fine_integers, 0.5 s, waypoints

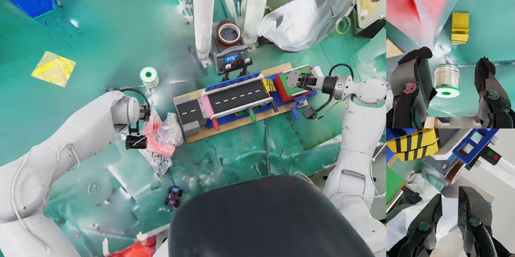R 472 -395 165, 54 71 -45, -7 57 82, 17. L 503 147 102, 22 -9 -97, 26 96 -3, 44. Camera 193 25 1044, 21 -5 -98, -25 -97 0
47186,-39454,16526,2763,22798,12213,1719,50328,14747,10200,3839,28852,-852,4420

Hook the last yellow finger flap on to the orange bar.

47187,-39465,16539,2774,22795,12228,1770,50512,15447,9305,4024,28748,-494,4300
